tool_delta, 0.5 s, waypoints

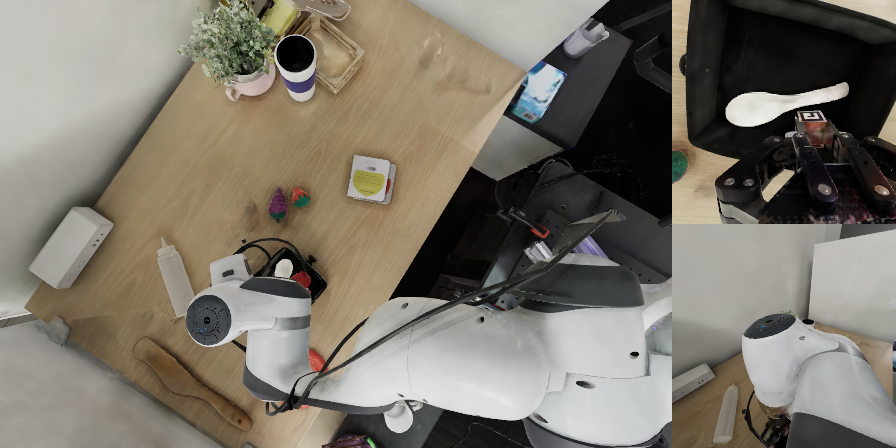R -168 857 -87, 3 100 1, -47 2 -88, 25. Camera 902, 0 100 8, 100 0 0

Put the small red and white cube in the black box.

R494503505499497500517
